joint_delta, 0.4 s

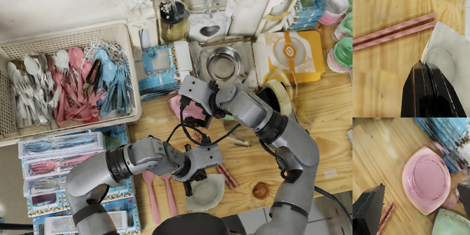R joints -75 -46 41 5 50 74 31, 346 -63 73, 25 46 -85, 83 -55 -5, 79. L joints -85 34 -61 -12 -96 75 -1, 173 -58 55, -22 -52 -82, -95 -5 29, 2. Camera 106 23 907, 25 -5 -97, -18 -98 0

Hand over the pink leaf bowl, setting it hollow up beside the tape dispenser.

R484520521526477493494501 L500492496505494497506498
